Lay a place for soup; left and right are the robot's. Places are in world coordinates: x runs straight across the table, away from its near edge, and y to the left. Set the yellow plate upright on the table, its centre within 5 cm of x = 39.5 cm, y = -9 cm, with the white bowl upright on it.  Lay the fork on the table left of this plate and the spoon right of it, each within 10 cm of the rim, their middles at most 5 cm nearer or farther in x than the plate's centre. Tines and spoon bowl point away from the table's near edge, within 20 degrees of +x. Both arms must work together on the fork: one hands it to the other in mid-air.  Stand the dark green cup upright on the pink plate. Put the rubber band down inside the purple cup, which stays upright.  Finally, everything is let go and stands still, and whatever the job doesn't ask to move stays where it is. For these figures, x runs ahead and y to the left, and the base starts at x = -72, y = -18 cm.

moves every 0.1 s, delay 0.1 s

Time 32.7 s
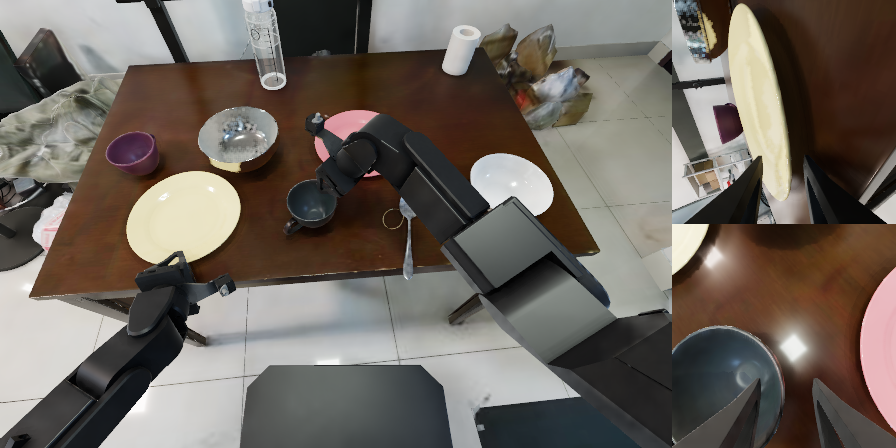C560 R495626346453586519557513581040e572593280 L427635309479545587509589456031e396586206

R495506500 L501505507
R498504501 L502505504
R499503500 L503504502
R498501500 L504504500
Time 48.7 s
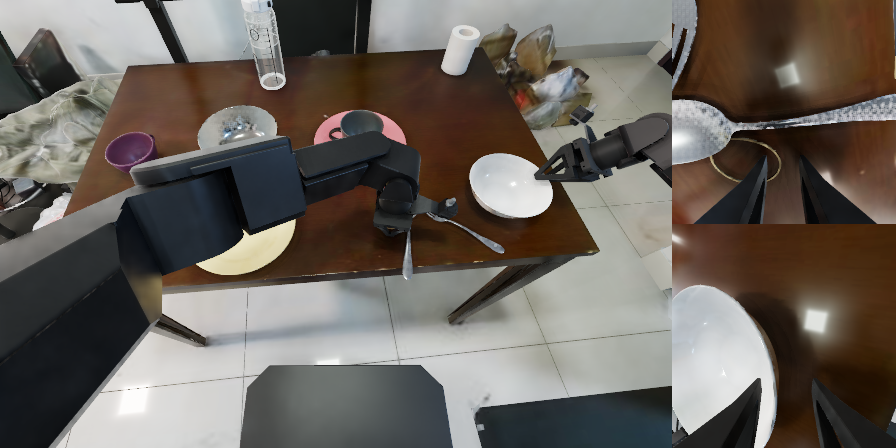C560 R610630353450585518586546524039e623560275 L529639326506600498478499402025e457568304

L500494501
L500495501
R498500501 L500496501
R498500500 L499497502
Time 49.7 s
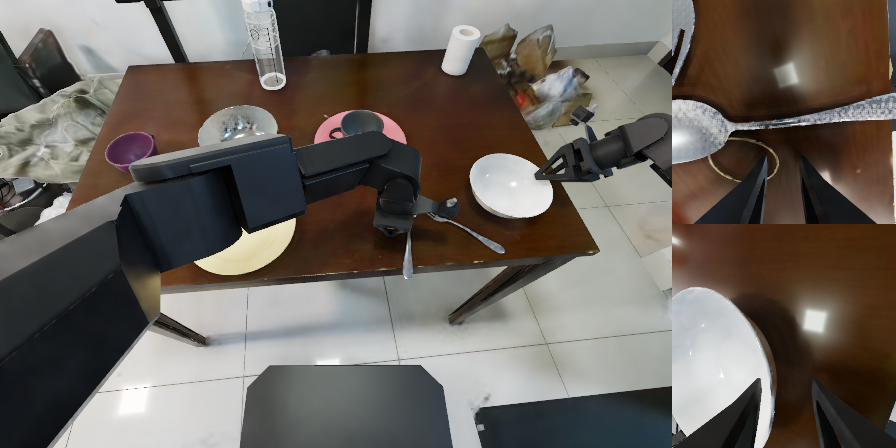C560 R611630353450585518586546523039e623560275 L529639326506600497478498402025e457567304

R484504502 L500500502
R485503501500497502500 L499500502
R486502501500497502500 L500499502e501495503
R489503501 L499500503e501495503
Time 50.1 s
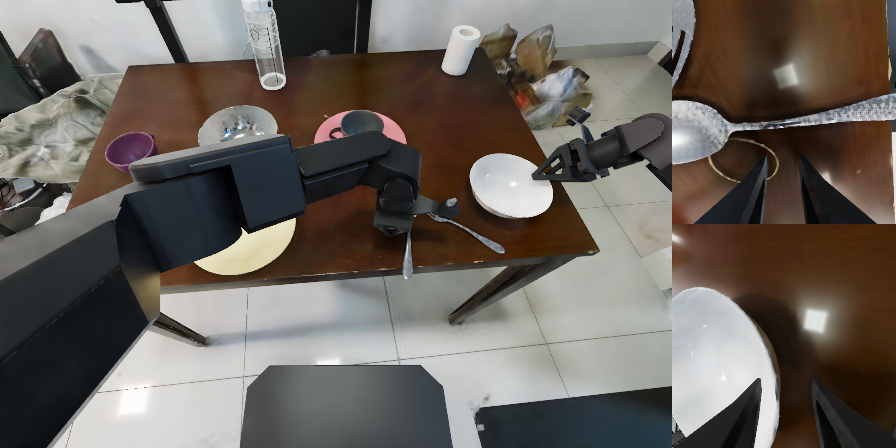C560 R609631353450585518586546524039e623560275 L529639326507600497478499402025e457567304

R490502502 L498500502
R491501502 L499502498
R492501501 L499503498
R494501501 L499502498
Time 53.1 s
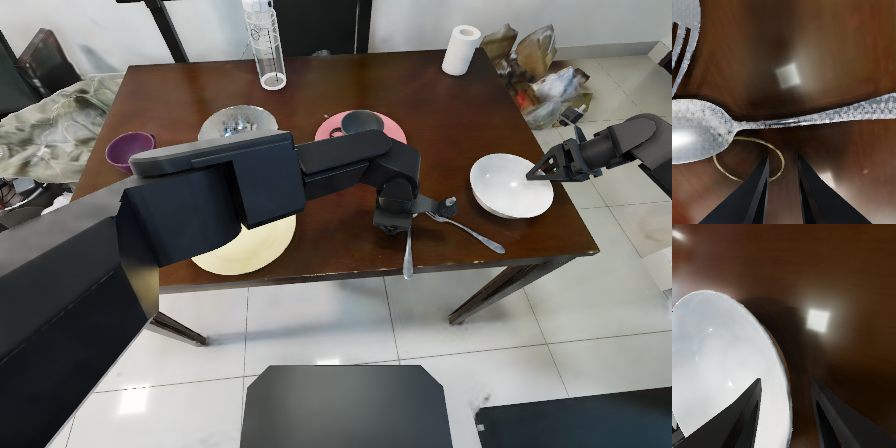C560 R607631354449584517585547525039e622561276 L529639327507600498477499403021e457565305

L499501501500499500494
L500500501500499500494
L499501502500499500494
L499501501500499500495
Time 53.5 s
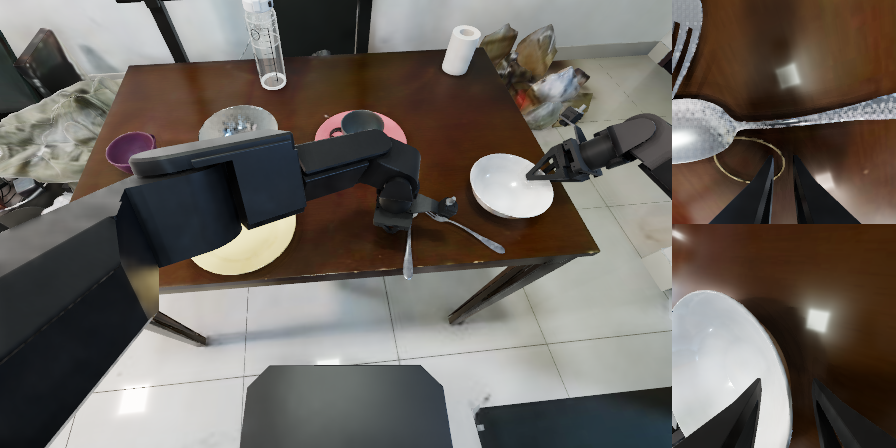C560 R607631354449584517585547525039e622561276 L529639327507600498478499403014e457565305

L499501502500499500495
L499500501500499500495
L499501500500499500495
L499500501500499500495
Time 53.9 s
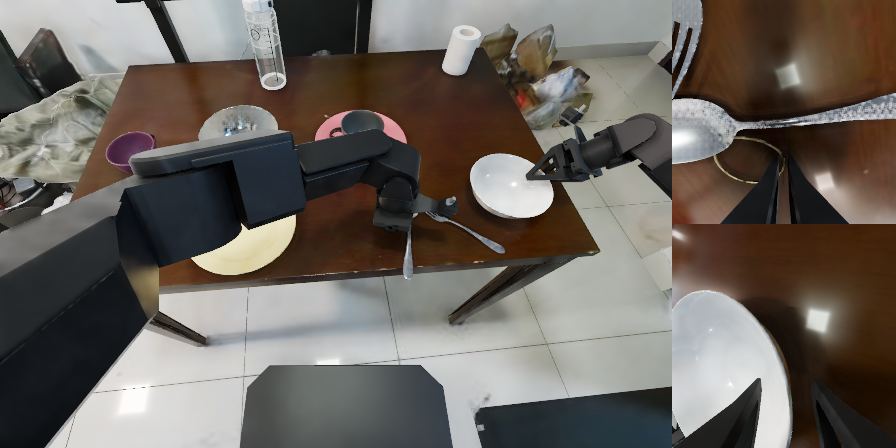C560 R607631354449584517585547525039e622561276 L529639327507600498478500402005e457565305

L500500498
hold
hold
L495495496500501500507
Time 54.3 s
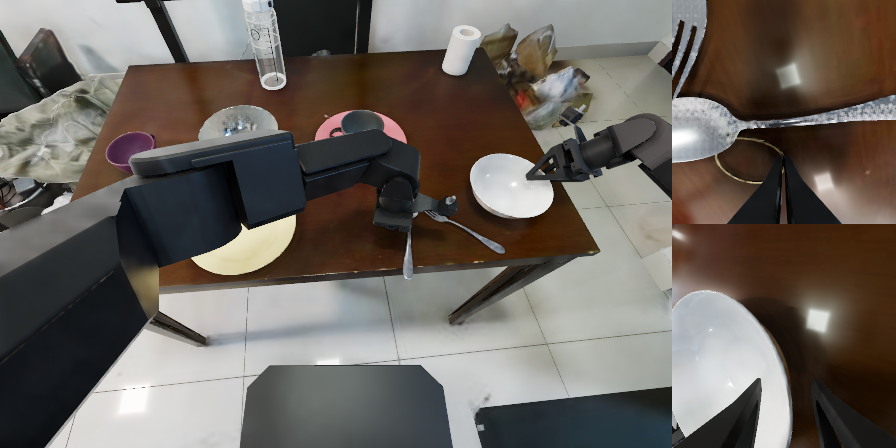C560 R607631354449584517585547525039e622561276 L529639327507600498479500402002e457565305

L490491494
L490486493
L494481493
L499476494499501497500
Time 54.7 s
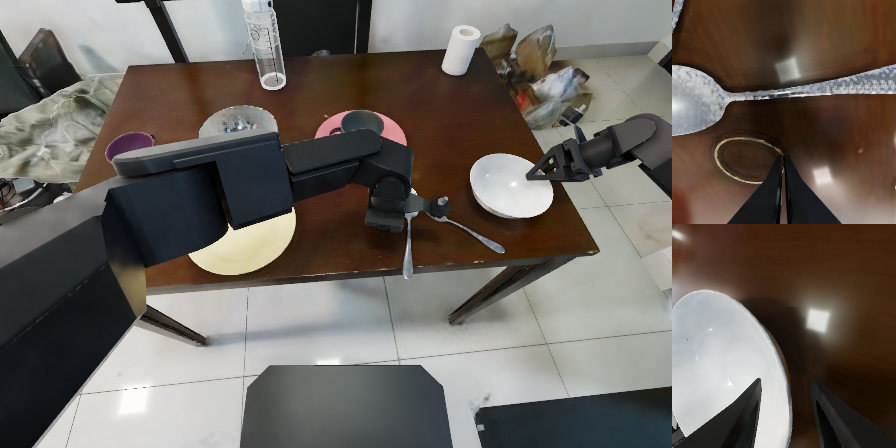C560 R607631354449584517585547525039e622561276 L524638326504600499479499402002e453565305

L500474495500501497500
L500482497e491489505
L503488500500501497500e495489505
L501493501
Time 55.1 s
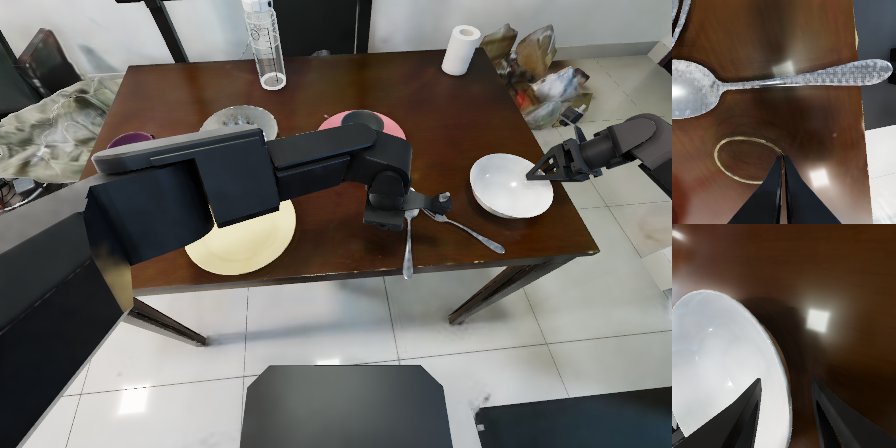C560 R607631354449584517585547525039e622561276 L523632324506600497480499402002e449564305

L502497498
L502497497
L502497497
L501497498
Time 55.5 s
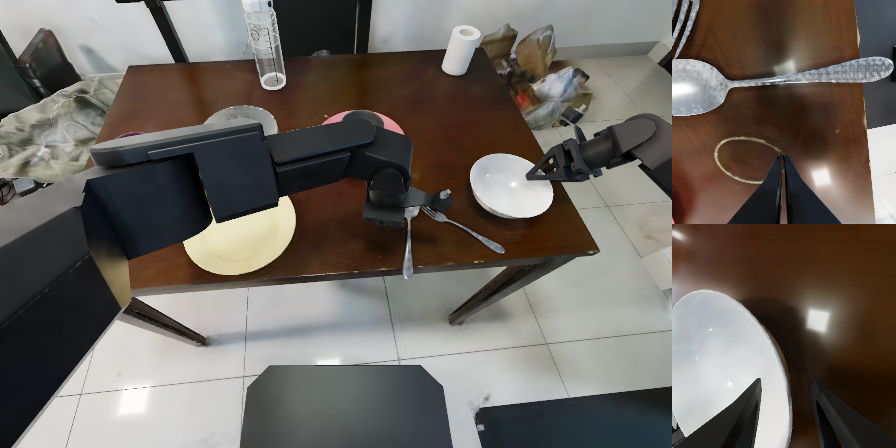C560 R607631354449584517585547525039e622561276 L524631325506600498479499402002e449563306

L500498499
hold
hold
hold
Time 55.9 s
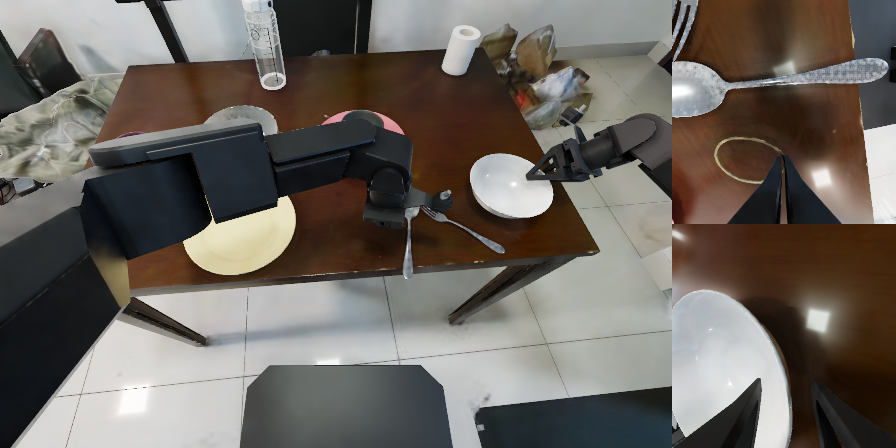C560 R607631354449584517585547525039e622561276 L524631324506600497479499402002e449563306

hold
hold
R500500500500500500461
R500500500500500500461
R499500500500500500475
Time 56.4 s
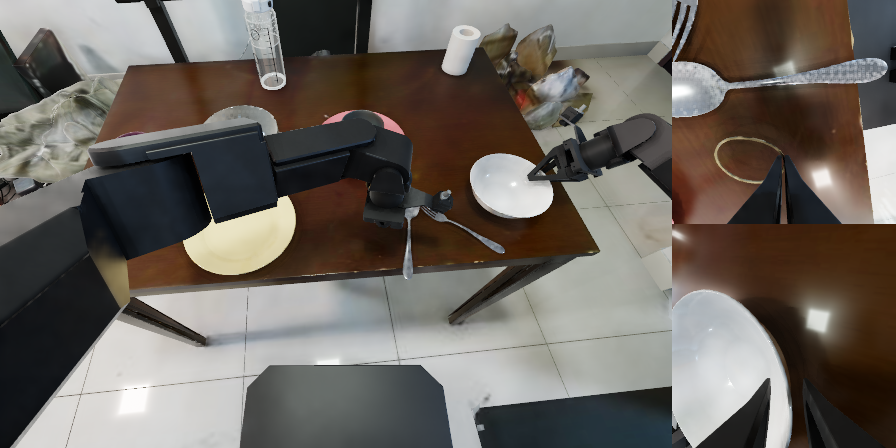C560 R607631354449584516585547525015e622561276 L524631324506600497478499402002e448563306

R499500500500500500495
hold
hold
R499488500 L491498502502492499500
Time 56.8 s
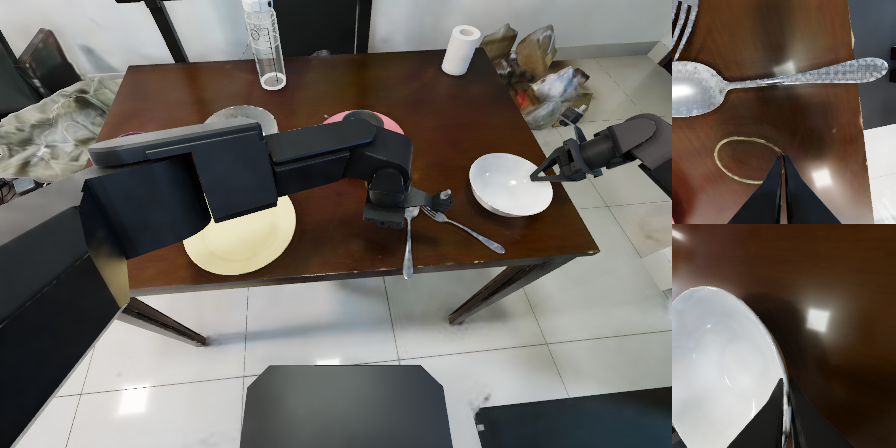C560 R607631354449584516585547525005e622561276 L524631324506600497478499402002e447563306

R498477500 L482497504503484498500
R489473498 L475497504502482498500
R483477496503499500496 L476500500501482498500e471503492
R473485492502497500496 L480498499502483497500e475501493
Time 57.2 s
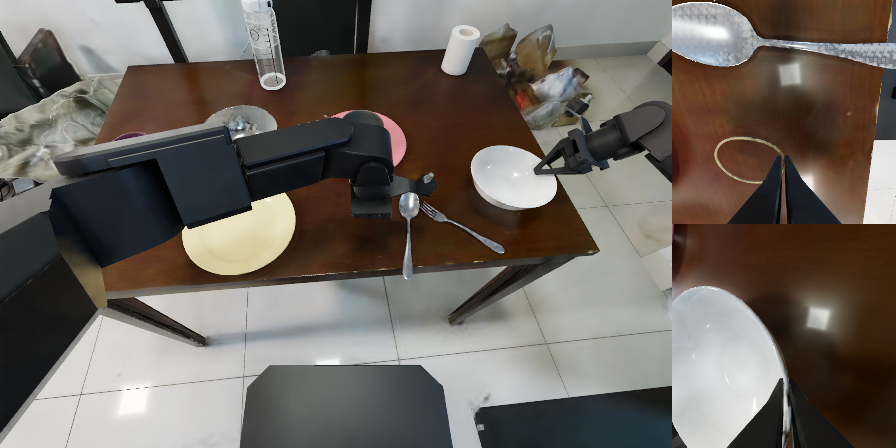C560 R605625353450585516586546522005e625560272 L516629328508600503502503400002e439564304

R468489492502497501496 L479497499502484498500
R468489493503497501496 L479498501503483499500
R471489492502498500496 L479499501502482498500
R473489492 L479499499502483497500e479502491
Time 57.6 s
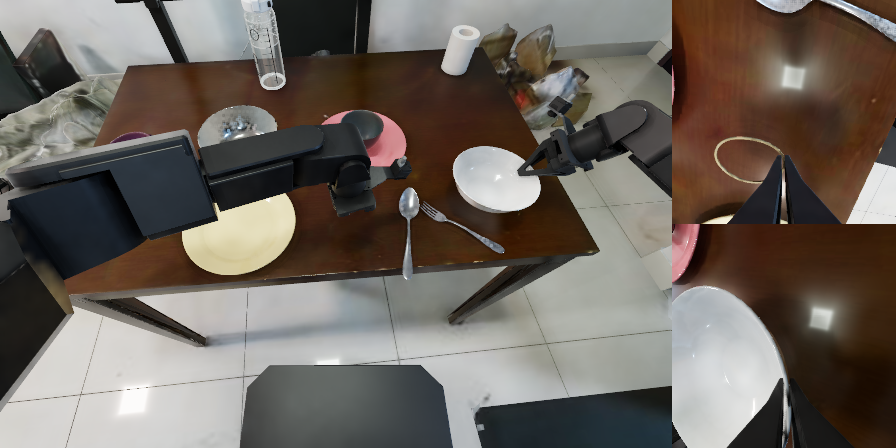C560 R594623350449585516585547523005e627562268 L507627330509599510528507404002e429564300

R472489492502497500496 L478498502503482498500e480498493
R472491492502497501496 L477499501502483499500
R472492493 L480498501502483498500
R471493493 L480497502502482498500
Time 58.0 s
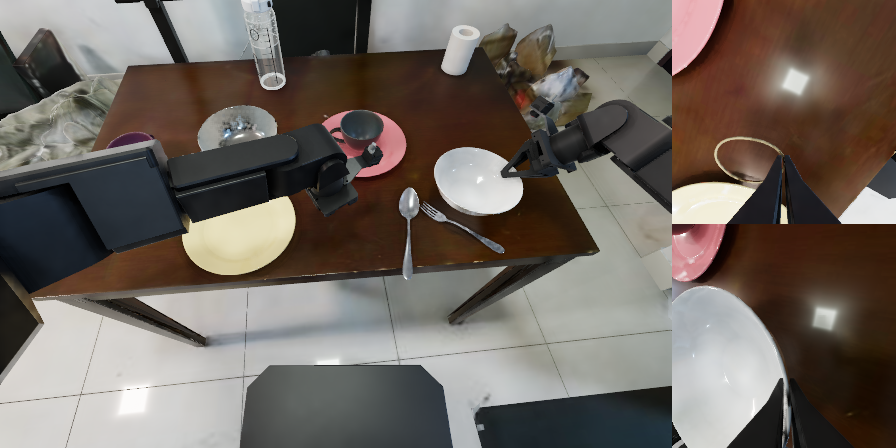C560 R583621347449585515585547524005e627563266 L498626333509598516554509416002e421564297

R468492493502498500496 L478500501502482498500e486502491
R466494493502497500496 L479499503502483498500e487499493
R462495492502496501496 L478499502502483499500
R462496493501497501496 L479500502502482498500
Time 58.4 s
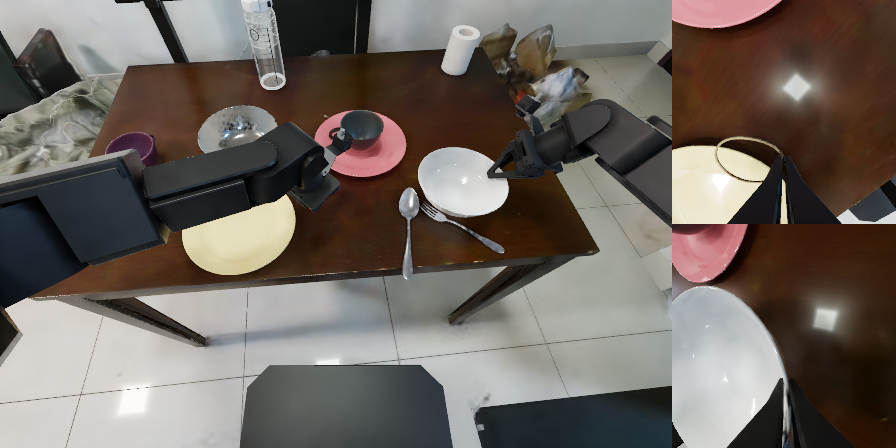C560 R574618346450585517585546524005e627565265 L488624335506597522575510435002e416565293

R463497492501497500496 L480500502502483498500
R463498492501497500496 L478500503502482498500e491500494
R462498491501497501496 L478498505503481498500e492498496
R462499491501497501496 L477499503502482499500
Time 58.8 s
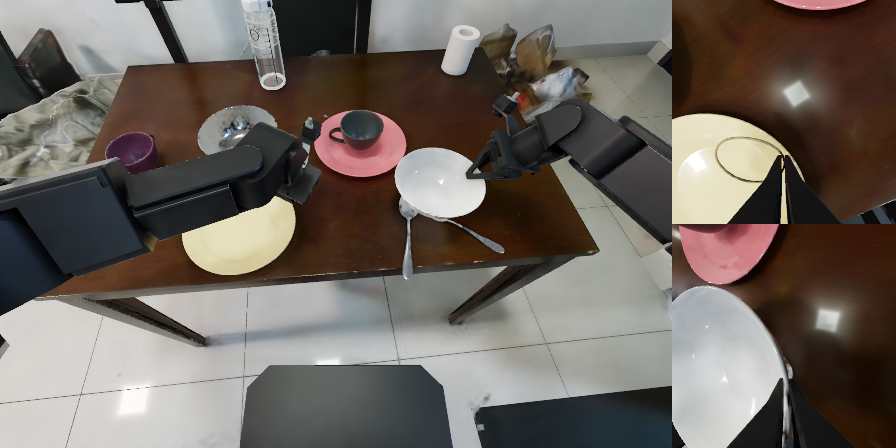C560 R563617344450585517586546524005e624568267 L479623337502596527590509458002e412566290

R463499491501496501496 L479500504502483499500
R463498492501496501496 L479498506503482498500
R464498493 L478500505502481498500
R463497493 L477500504502481498500e495500496
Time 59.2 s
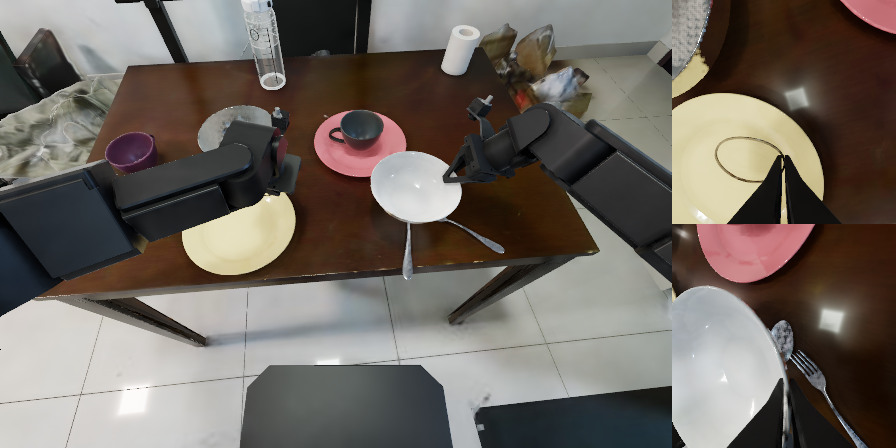C560 R552617342449585516585546525005e620571269 L470622340497595530598508484002e409566289

R463497494 L477500506503481499500e496499498
R463497494501497501496 L476500506502482499500
R464497494 L478500507503482499500
R461496495502498501496 L471498511503485499500
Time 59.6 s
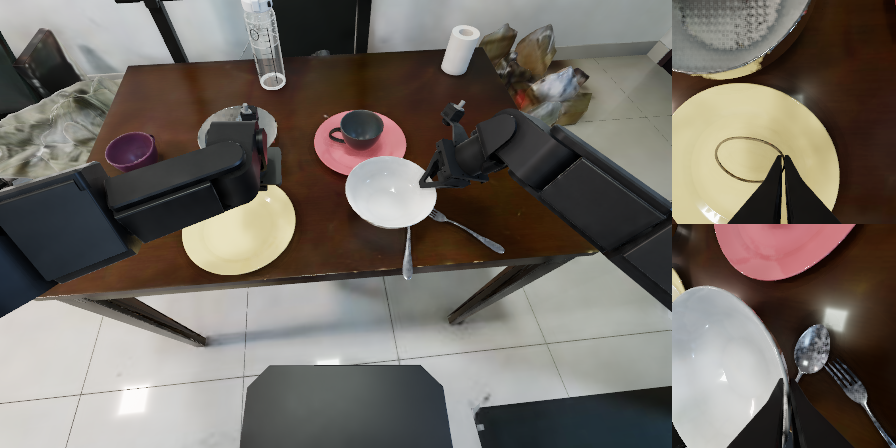C560 R540618339449585515585547525005e614575272 L462620342491594532599505511002e408566287

R457495496502497501496 L465501510501489500500
R453494496502497501496 L458502510500489500500
R468494498502497501496 L472503506500493500500
R469494498502497501496 L474504505499494500500
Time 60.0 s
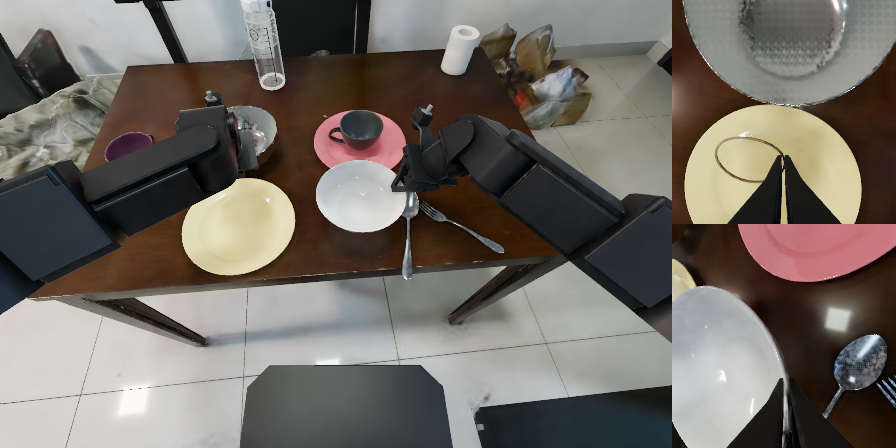C560 R526619338449585515585547525005e606579277 L450618347488593534597504525002e403565284

R467497499 L472504507499494499500
R456496498502498501496 L459502511500491500500
R466496497501497502496 L470502506499493500500
R471498500 L472504505499494500500
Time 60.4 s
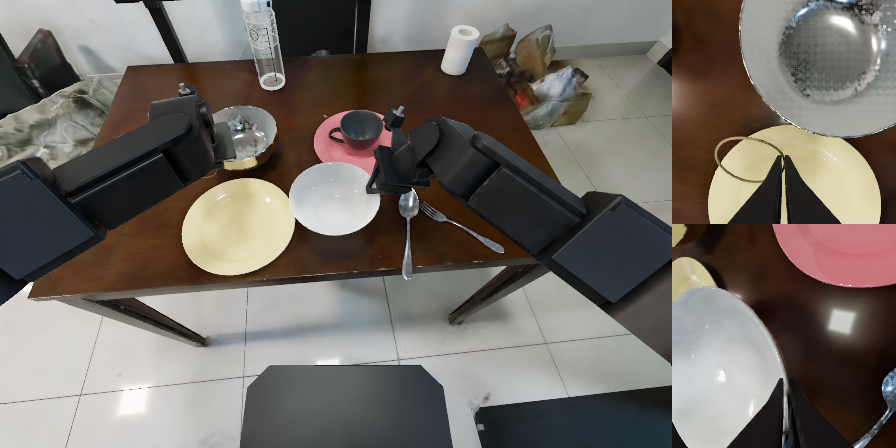C560 R514618336448584514584547527005e598582280 L439617351486593534595503531002e400564281

R471500503 L470504508500494499500
R459500501 L459503510500491500500
R470500499e474508507 L470504505499493501500
R474502502e475507505 L472504505499493500500
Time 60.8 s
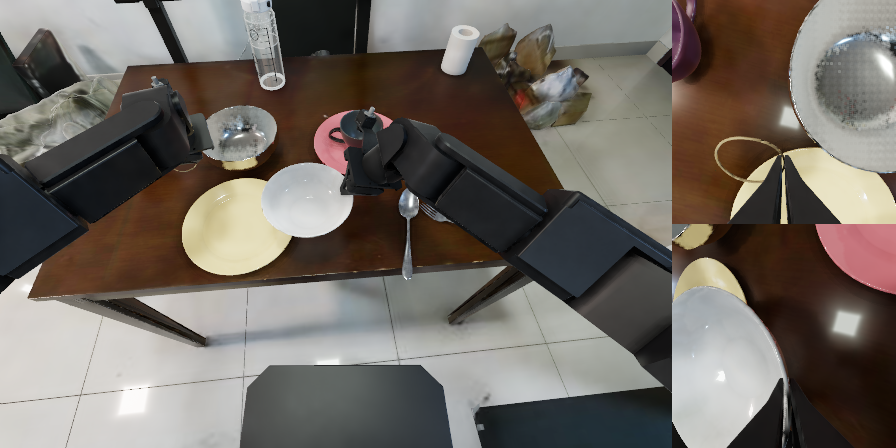C560 R502618335447584514583548528005e589584284 L429617355485593534593502537002e396563279

R472506503 L470503510500493499500
R462505502500500500496 L459501513500491500500
R472503499 L469502506499493500500
R474503502 L470502507500493500500
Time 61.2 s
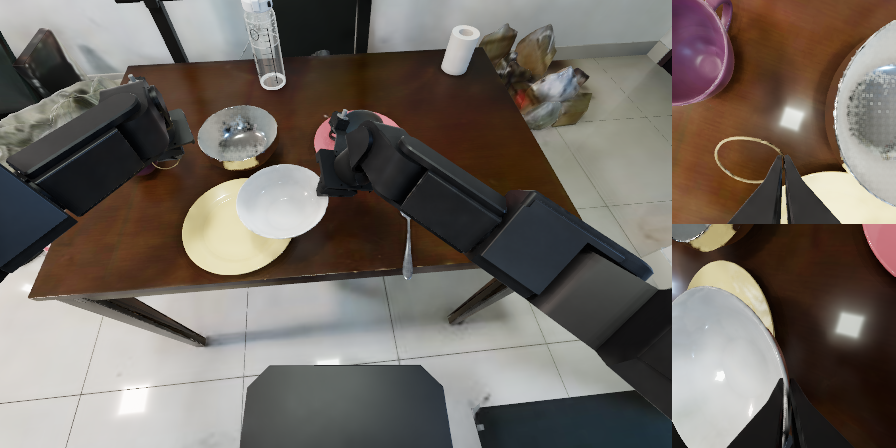C560 R491619335447584514583548528005e579586286 L418618358483593532590501544002e395562278

R472505506 L468500512501493500500
R464505504 L462499513500491500500
R471502500 L471499508500493500500
R479502502 L475500506500494500500
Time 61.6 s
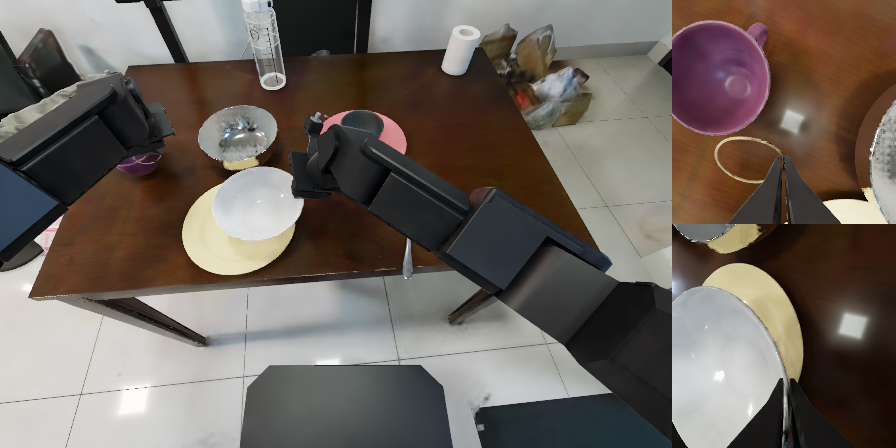C560 R480620335447583514583548529005e569587288 L408617362481593532587500550002e394560278

R484504506 L479502506500496499500
R483504505 L479500507500495500500
R482501502 L481500505500495500500
R486500502 L486501505500496500500
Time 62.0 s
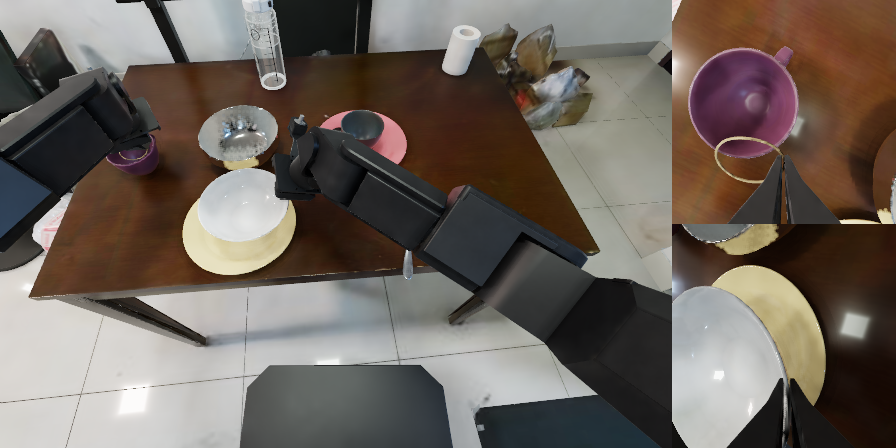C560 R474622335447584514583548528005e563586289 L401617364480593532585500553002e394559278

R490501503501499498496 L489502503500497499500
R491501503 L491501503
R490500504 L492501503500497499500
R489500503 L491501503500497500500
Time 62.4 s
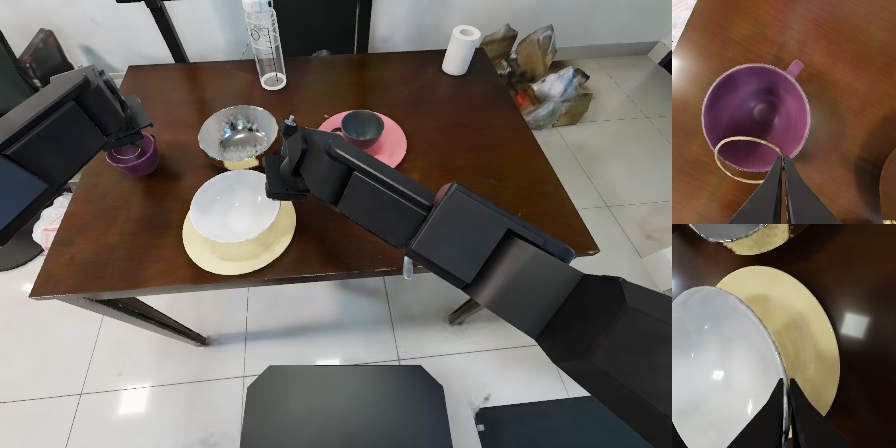C560 R470622336448584513583547528005e560586290 L397617365480593532584500555002e393559278

R489500503 L492501504500497499500
R493500502 L496501502
R497499502 L498501501
R498499503 L501502501
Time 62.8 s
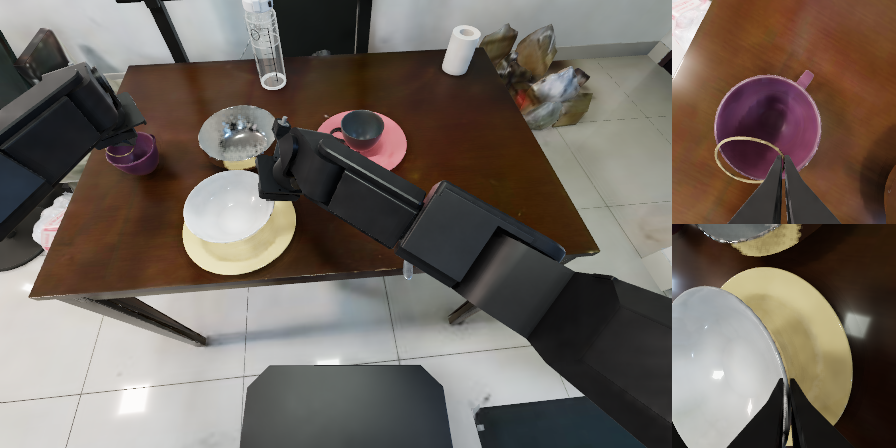C560 R468623336448584513583547529005e557586290 L394617366479593531582500557002e393558279

R498499503 L501502501
R498499503 L501502501
R498499503 L501502501
R498498501 L502501501
R498499500 L503501501
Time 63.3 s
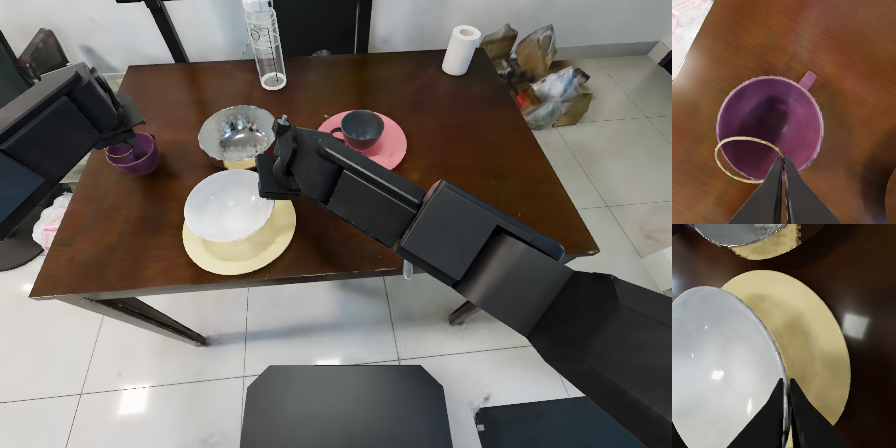C560 R468623336448584514584547529005e557585291 L394617366479593531582499558002e394558279

L502501501
hold
hold
hold
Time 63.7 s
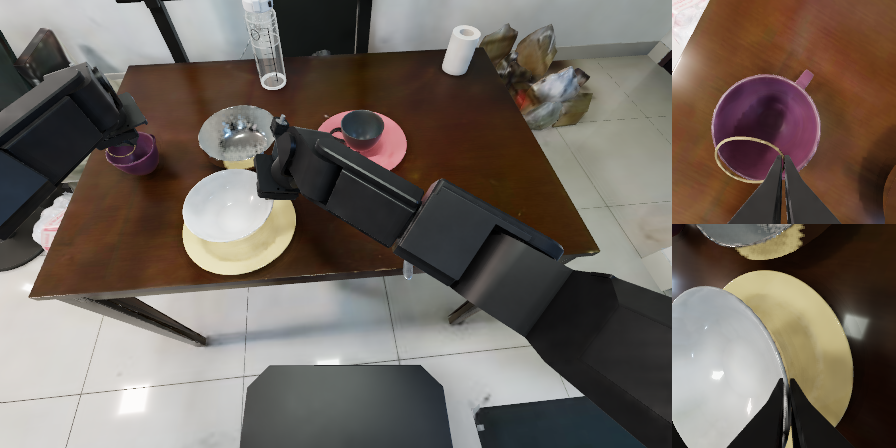C560 R467622336448584514584546529005e557585291 L394617366479593531582499558002e394558279

hold
R501505500 L496509505
R501509500 L493516510
R501509499 L495516505
R501511498 L495515502
R500511497 L494513503
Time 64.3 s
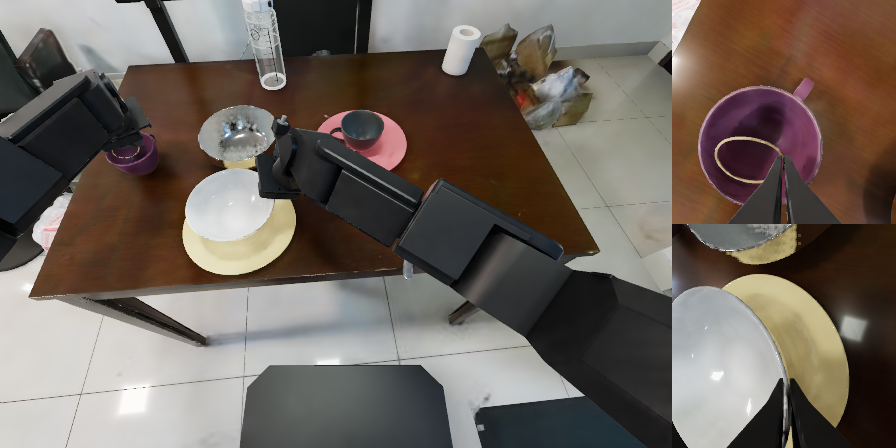C560 R467624337448584515584546530005e557585291 L393622370479593532582499557002e397559282

R501512496 L495514503
R501510495 L498509502
R501510495 L498507501
R500509495e503499501 L498506502
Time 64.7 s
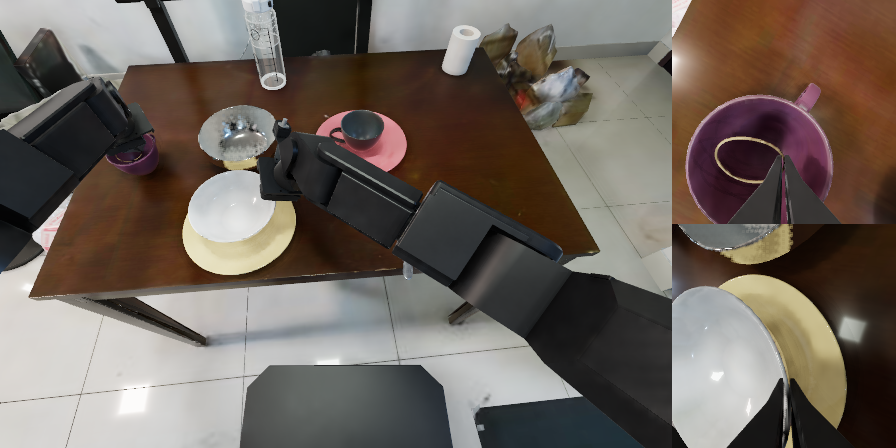C560 R468626338449584516584546530005e556586290 L392626371479593531582499557002e399560283

R500509495e503499501 L498508501
R503509496 L500508502
R506507501 L499508501
R506507501 L499507502
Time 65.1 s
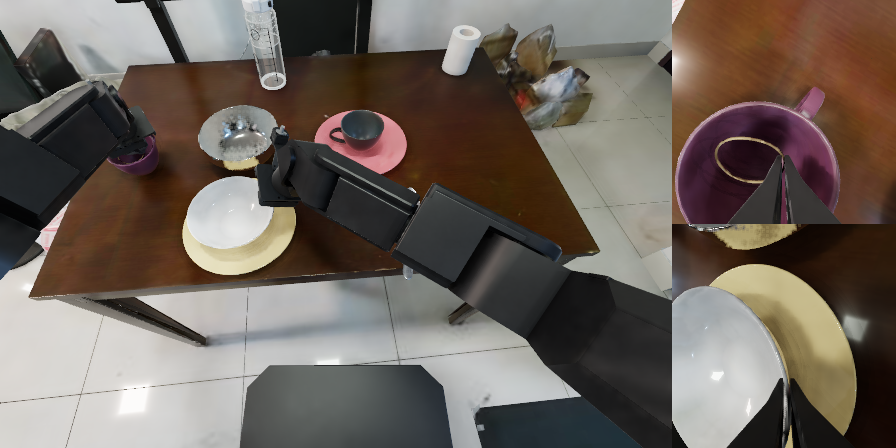C560 R466628336448584515583546530005e556585290 L391628372479593531582499557002e400561284

R505506500 L499504500
R505505500 L499502500
R505504499
R505504499
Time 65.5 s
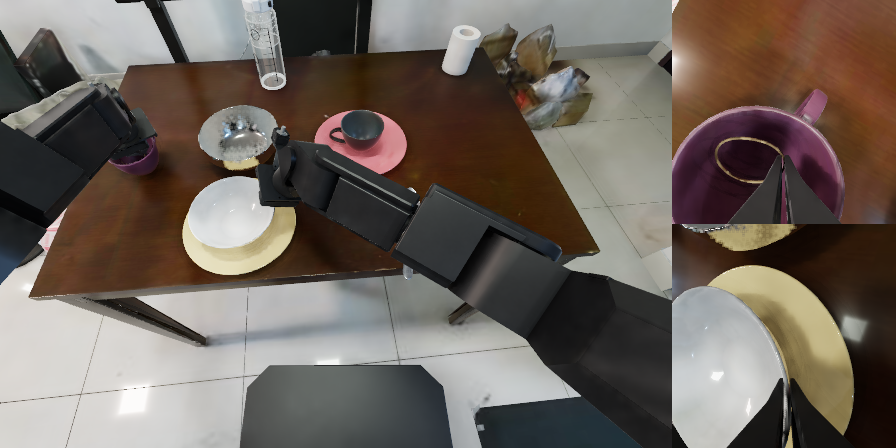C560 R466629337448584515584546530005e556585290 L391630372479593531582499558002e401561285

R505504499
R503503500
R503502500
R503502500
R503502500
hold
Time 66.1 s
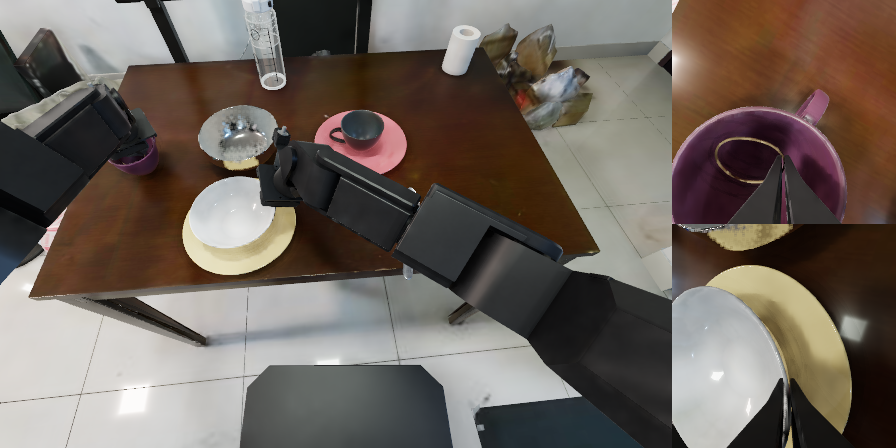C560 R467629337449584515584546530005e557585290 L390630372479593531582499558002e401561285

hold
hold
hold
R500500500500500501530 L500500500500500500514
R500500500500500501530 L500500500500500500507
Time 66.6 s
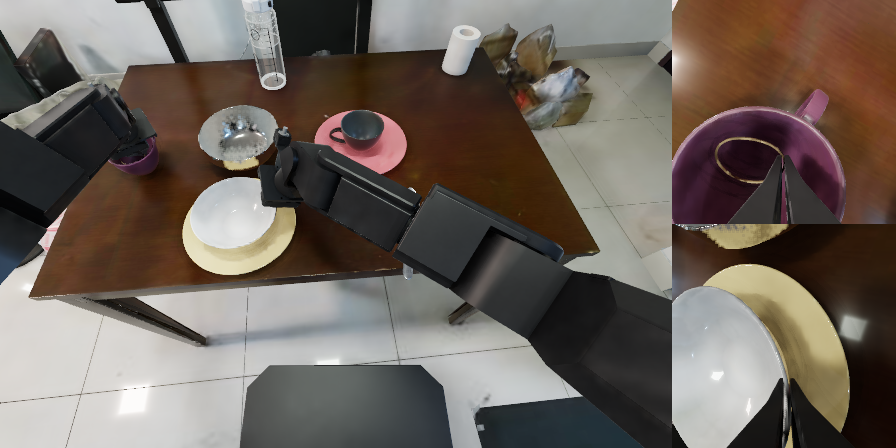C560 R467629337448584515584546530008e557586290 L391630372479593531582499558004e401561285

R501500500500500500523
R501500501500500500505
hold
hold
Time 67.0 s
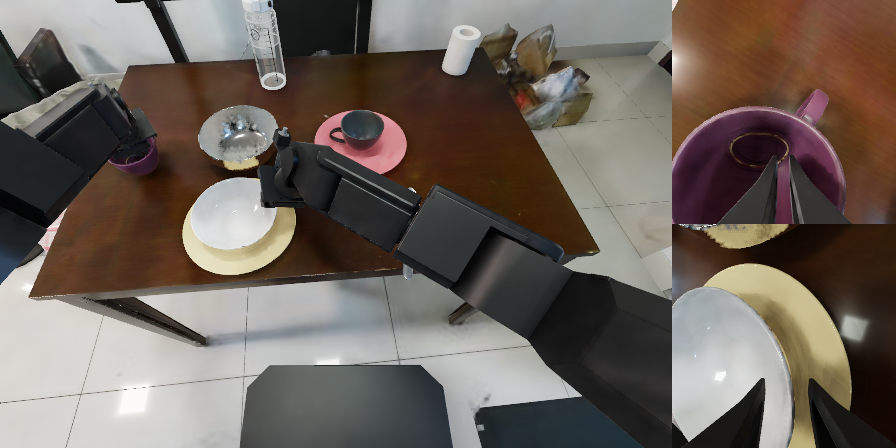C560 R467629337448584515583546530033e558586290 L391630372479593531582499558009e401561285

hold
R511485498 L506479492
R522470495 L511458485
R523468497503498501500 L516459487504507504500
R517475499504495500500 L516476486506510507500
R514484499504494499500 L525496480504511507500
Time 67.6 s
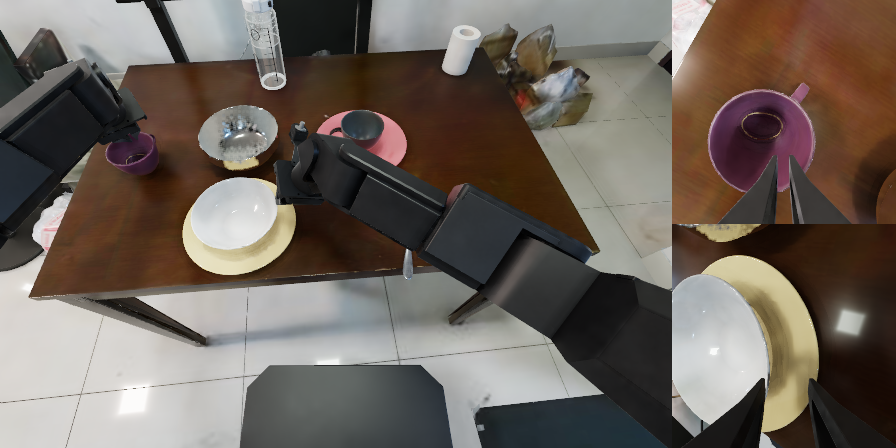C560 R476624334450586512584545529033e566585290 L394616369479592534581497558009e395559280

R518489501506494498500 L527505477504511508500
R521495499505494497500 L525502479505511508500
R521497498504494496500 L523500479505511508500
R519495498504494497500 L523500479505511508500
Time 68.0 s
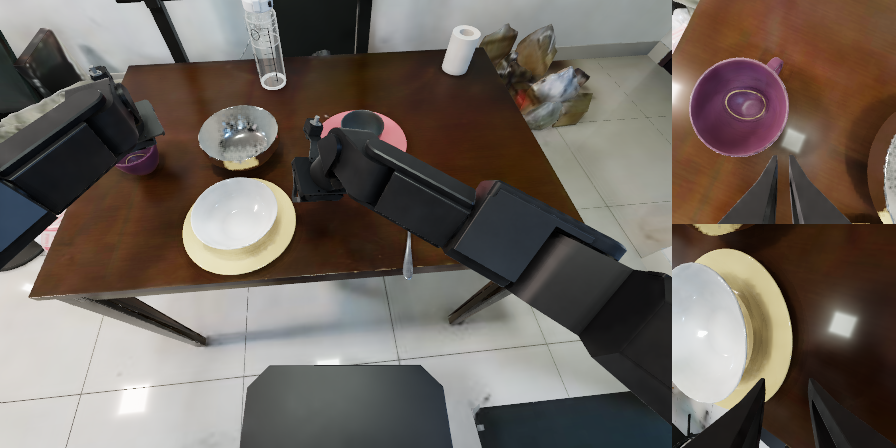C560 R485623335451586512584542535033e574583290 L405615363476586544588501547009e392562274

R519494499505493497500 L524502478504511508500
R520495499504493497500 L524502478504510507500
R521496499504494497500 L524502478504510507500e497510485
R520495498504494497500 L524502478504510507500e498511486
